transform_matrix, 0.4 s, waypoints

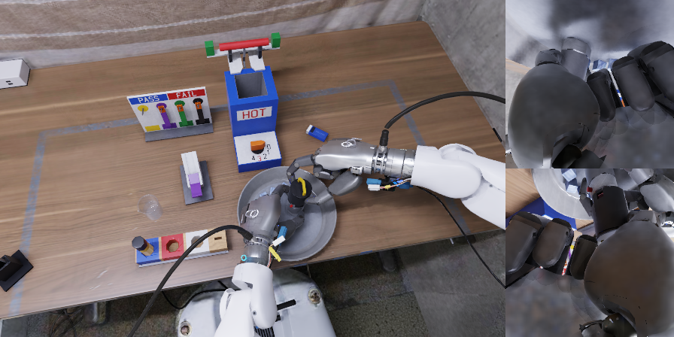R 420 -151 120, -26 68 -68, -94 -35 1, 44, tips -15 -141 237, -13 -192 237, 4 -143 136, 26 -145 127, 36 -153 115. L 419 -144 30, 18 -62 -77, 96 28 0, 38, tips -50 147 225, -50 195 226, -16 144 127, 5 147 123, 21 152 116. Camera 171 6 763, 45 -9 -89, -20 -98 0
right matrix: 0.231 -0.938 -0.258 0.420 -0.644 -0.347 0.682 -0.151 -0.729 0.009 -0.684 0.120; gripper: 0.044; thumb: -0.015 -0.141 0.237; index: -0.013 -0.192 0.237; middle: 0.004 -0.143 0.136; ring: 0.026 -0.145 0.127; little: 0.036 -0.153 0.115
left matrix: -0.208 0.961 0.181 0.419 0.737 0.276 -0.617 -0.144 -0.643 0.005 -0.766 0.030; gripper: 0.038; thumb: -0.050 0.147 0.225; index: -0.050 0.195 0.226; middle: -0.016 0.144 0.127; ring: 0.005 0.147 0.123; little: 0.021 0.152 0.116

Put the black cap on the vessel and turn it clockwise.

right matrix: 0.216 -0.949 -0.229 0.421 -0.658 -0.315 0.684 -0.152 -0.721 0.003 -0.693 0.111; gripper: 0.031; index: -0.013 -0.193 0.237
left matrix: -0.206 0.962 0.181 0.418 0.737 0.274 -0.617 -0.144 -0.643 0.006 -0.766 0.030; gripper: 0.026; index: -0.050 0.194 0.226
